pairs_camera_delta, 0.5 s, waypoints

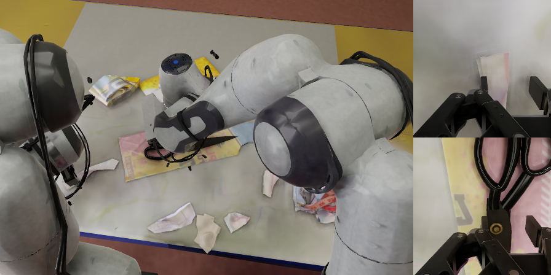R -61 8 1075, 1 50 87, -19 -85 49, 49. L -385 104 1041, 0 52 86, -49 -75 45, 52. Camera 968, 0 -51 -86

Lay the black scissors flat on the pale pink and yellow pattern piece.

R: position x=+2 y=-1 z=-15 rotation rx=-0.6 ry=-0.8 rz=+0.0 grip=-1 | L: position x=+0 y=+0 z=+0 grip=-1
